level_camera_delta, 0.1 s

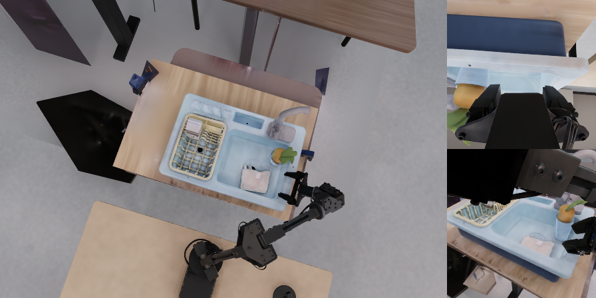R 187 1096 105, -73 61 29, -31 8 -95, 50. Camera 1180, 0 98 19, 100 0 0

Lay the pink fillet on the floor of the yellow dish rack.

R482494486499473479490
